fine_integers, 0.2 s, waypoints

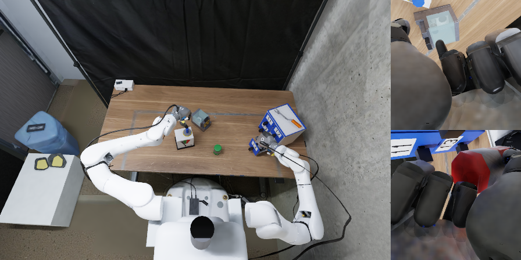R 483 -403 127, 43 -49 -76, -82 -57 -10, 46, tips -62 -138 229, -59 -196 229, -27 -140 130, -8 -146 122, 9 -152 116. L 531 98 251, -1 0 -100, 100 -8 -1, 42, tips -63 146 219, -63 199 219, -28 152 127, -8 157 118, 9 162 111. Camera -86 39 1314, 47 1 -88, 3 -100 1
48271,-40334,12709,24071,-13177,9565,4587,-6161,-13797,22894,-5883,-19614,22855,-2733,-13984,13036,-780,-14633,12165,886,-15150,11588,53109,9770,25133,-23040,-21231,95,4229,-6292,14572,21905,-6341,19908,21931,-2784,15173,12668,-837,15742,11772,921,16213,11133

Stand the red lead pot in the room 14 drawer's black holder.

47750,-40952,11595,24027,-13252,9440,0,-6162,-13794,22894,-5880,-19607,22854,-2733,-13985,13034,-780,-14633,12165,886,-15150,11588,53108,9770,25133,-23046,-21245,78,4376,-6284,14622,21901,-6324,19868,21927,-2784,15173,12668,-837,15742,11772,921,16213,11133
